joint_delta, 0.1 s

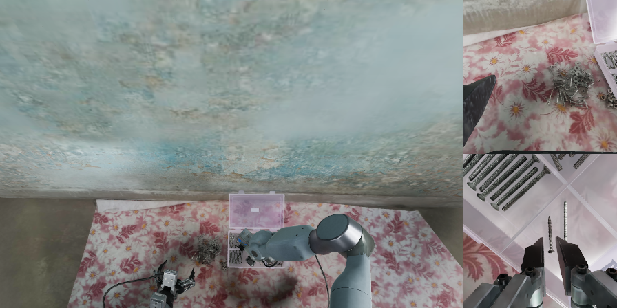R joints 10 78 -110 74 110 -28 16, 382 -70 19, 3 4 -100, 76 -65 -1, 13. L joints 114 -73 -29 -123 -11 14 -2, 310 204 226, 82 -14 -56, -16 -99 0, 101. Camera 73 21 1469, 49 2 -87, 6 -100 1

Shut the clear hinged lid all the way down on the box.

R547474507561515488519504
